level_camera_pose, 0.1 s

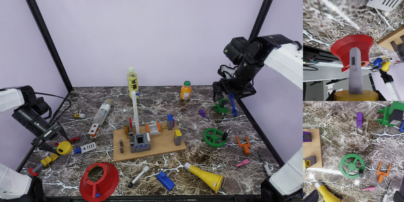R 295 401 480, -4 96 27, 99 1 14, 96. L -336 512 332, 60 76 -26, 59 -20 78, 50. Camera 653, -1 65 76, 100 1 0
R574600370496596527599501514096 L416628333560576474559480578050

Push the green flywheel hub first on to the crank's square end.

L420617334566574485562458566038
